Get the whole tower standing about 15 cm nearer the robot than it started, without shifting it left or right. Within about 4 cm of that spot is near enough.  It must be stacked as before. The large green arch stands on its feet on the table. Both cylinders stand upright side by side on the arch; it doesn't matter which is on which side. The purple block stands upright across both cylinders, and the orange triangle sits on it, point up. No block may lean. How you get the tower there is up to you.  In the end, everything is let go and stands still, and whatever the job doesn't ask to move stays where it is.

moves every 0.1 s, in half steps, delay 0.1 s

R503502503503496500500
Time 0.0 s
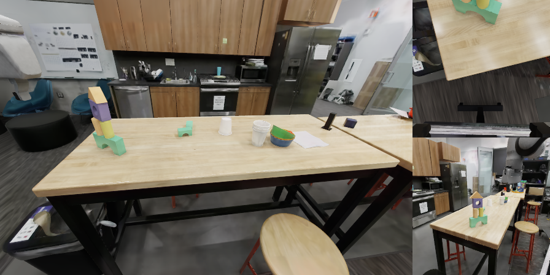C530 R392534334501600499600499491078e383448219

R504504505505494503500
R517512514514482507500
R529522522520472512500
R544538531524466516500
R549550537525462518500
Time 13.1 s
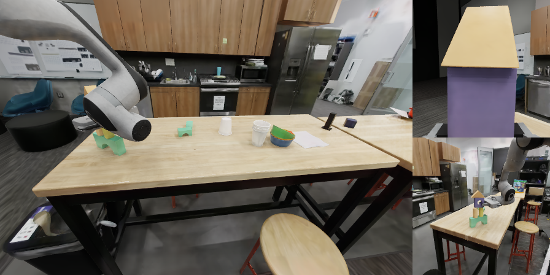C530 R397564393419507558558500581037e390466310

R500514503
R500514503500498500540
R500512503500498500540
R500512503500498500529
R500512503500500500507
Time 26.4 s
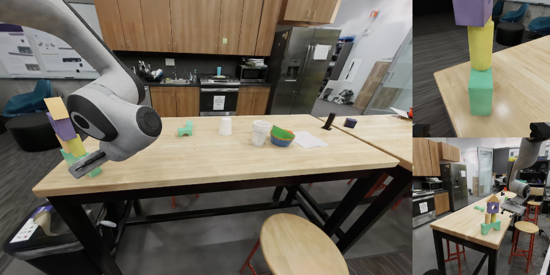C530 R421583349427561531539499592079e394457299

R504438483501506507500
R487470485500504506500
R480490485497502505500
R480498485495502504500
R483496489495502504500
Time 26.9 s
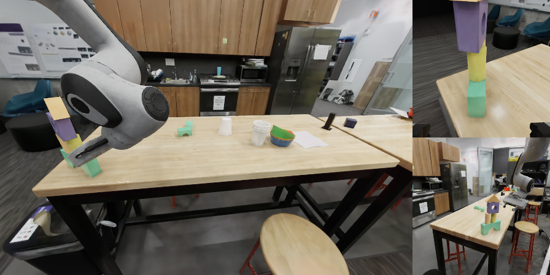C530 R425573348427559534541497591079e397451289

R484496490
R485494492
R489492496
R493492498
R499492498
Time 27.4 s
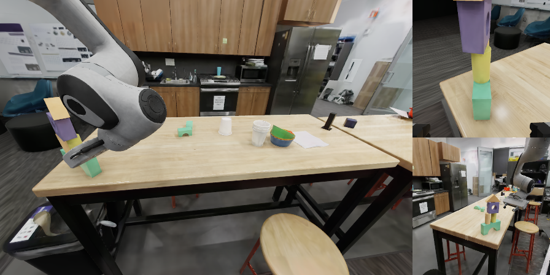C530 R423574346426559533541500591079e397451289

R502496499
R504500499
R503502500
R503504500
R501504502
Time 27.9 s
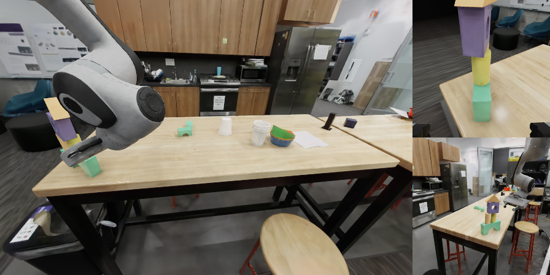C530 R423572346426558534542500591079e397450287

hold
hold
hold
hold
hold
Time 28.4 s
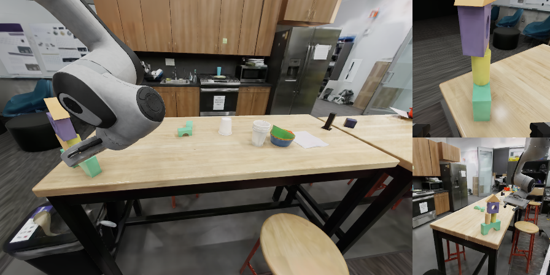C530 R423572346426559534542500591079e397450287

hold
hold
hold
hold
hold
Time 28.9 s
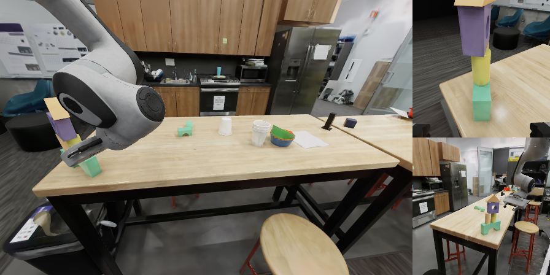C530 R423572346426559534542500591079e397450287

hold
hold
hold
hold
hold
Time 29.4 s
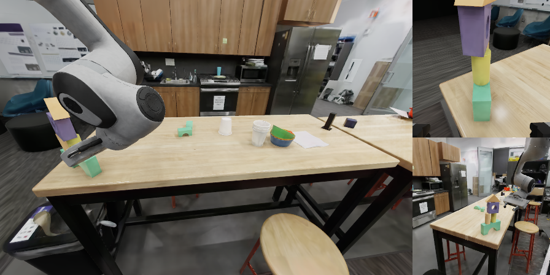C530 R423572346426559534542500591079e397450287

done
